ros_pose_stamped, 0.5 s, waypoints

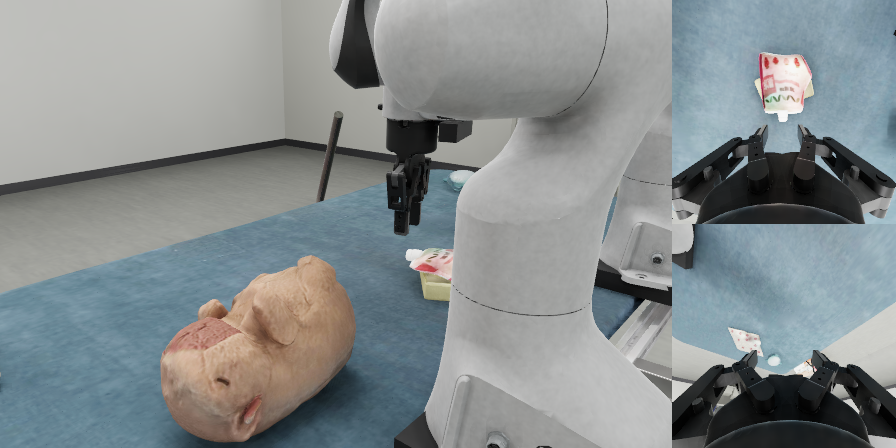R 334 -235 269, 27 -38 -88, 81 59 0, 85. L 286 -5 96, 0 0 -100, -27 96 0, 47. Camera -160 654 346, 64 -71 -31, -74 -67 0
right_pose: {position: {x: 0.3337, y: -0.2354, z: 0.2691}, orientation: {x: 0.440, y: 0.865, z: -0.110, w: 0.214}}
right_gripper: {position: 0.0849}
left_pose: {position: {x: 0.2862, y: -0.0055, z: 0.0959}, orientation: {x: -0.136, y: 0.991, z: 0.002, w: 0.002}}
left_gripper: {position: 0.0465}

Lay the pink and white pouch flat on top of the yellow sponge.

right_pose: {position: {x: 0.3338, y: -0.2353, z: 0.2691}, orientation: {x: 0.440, y: 0.865, z: -0.111, w: 0.215}}
right_gripper: {position: 0.0850}
left_pose: {position: {x: 0.2844, y: -0.0051, z: 0.1398}, orientation: {x: -0.136, y: 0.991, z: 0.002, w: -0.002}}
left_gripper: {position: 0.0459}
